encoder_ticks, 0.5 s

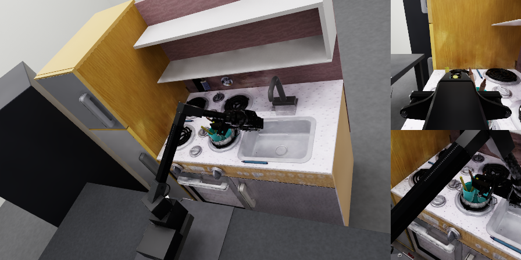R joints -25 56 -4 71 107 -146, 351 -5 99, 0 100 1, 100 0 0, 16. Camera -199 -510 749, 52 57 -64, 36 -82 -44
1765,2689,2004,2860,3265,388,16

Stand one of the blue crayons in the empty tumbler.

1750,2635,2020,2842,3270,426,16
